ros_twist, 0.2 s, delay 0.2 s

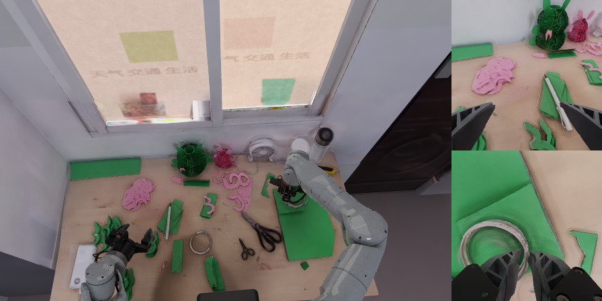R 491 -271 35, -1 -1 -100, 39 92 -1, 14. L 357 304 119, 77 -23 -59, -27 -96 3, 79. Camera 20 5 1246, 50 -3 -87, -6 -100 0

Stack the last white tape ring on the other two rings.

right_twist: {linear: {x: 0.004, y: -0.002, z: 0.060}, angular: {x: 0.00, y: 0.00, z: 0.00}}
right_gripper: {position: 0.014}
left_twist: {linear: {x: 0.000, y: 0.000, z: 0.000}, angular: {x: 0.00, y: 0.00, z: 0.00}}
left_gripper: {position: 0.079}
